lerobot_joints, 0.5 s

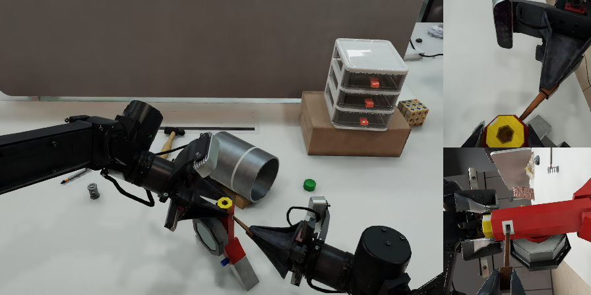R joints 23 101 24 78 -40 88, 313 -54 135, 46 89 -1, 1 -1 -100, 9. L joints -22 112 88 -37 56 58, 359 2 153, -8 -87 -48, -100 9 0, 32. Camera -43 1 606, 77 0 -63, 0 -100 0
{"right_j1.pos": 23.2, "right_j2.pos": 100.9, "right_j3.pos": 23.7, "right_j4.pos": 78.1, "right_j5.pos": -39.8, "right_j6.pos": 88.2, "right_grip.pos": 11, "left_j1.pos": -22.1, "left_j2.pos": 112.3, "left_j3.pos": 88.4, "left_j4.pos": -37.0, "left_j5.pos": 56.0, "left_j6.pos": 58.4, "left_grip.pos": 36}

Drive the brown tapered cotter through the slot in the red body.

{"right_j1.pos": 23.5, "right_j2.pos": 102.4, "right_j3.pos": 24.3, "right_j4.pos": 79.1, "right_j5.pos": -39.4, "right_j6.pos": 88.3, "right_grip.pos": 0, "left_j1.pos": -22.3, "left_j2.pos": 112.1, "left_j3.pos": 88.3, "left_j4.pos": -37.2, "left_j5.pos": 55.2, "left_j6.pos": 58.6, "left_grip.pos": 0}
